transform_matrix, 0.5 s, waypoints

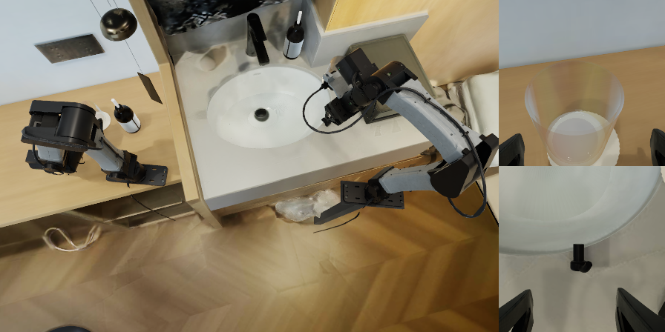R 200 -222 196, 17 18 -97, 67 -74 -1, 60. L 151 583 73, 94 6 -33, 9 -99 7, 84. Camera -237 13 980, 30 1 -95, 8 -100 2
right matrix: 0.720 0.672 0.173 0.200 0.649 -0.740 0.176 -0.222 0.247 -0.015 -0.969 0.196; gripper: 0.060
left matrix: 0.322 0.089 0.943 0.151 0.093 -0.994 0.062 0.583 0.942 0.068 -0.328 0.073; gripper: 0.084

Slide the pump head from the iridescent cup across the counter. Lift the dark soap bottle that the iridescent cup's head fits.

right matrix: 0.723 0.669 0.173 0.200 0.649 -0.744 0.163 -0.222 0.237 -0.005 -0.971 0.192
left matrix: 0.535 0.003 0.845 0.137 -0.019 -1.000 0.016 0.548 0.844 -0.025 -0.535 0.150; gripper: 0.071
